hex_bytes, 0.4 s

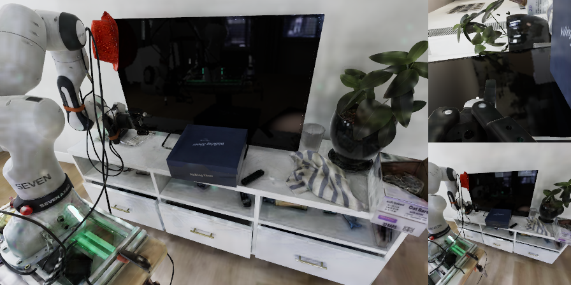R -308 492 886, 97 -1 -24, 4 99 10, 67. Camera 714, -4 57 82, 100 6 0

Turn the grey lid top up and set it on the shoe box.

8018028078057F6800394
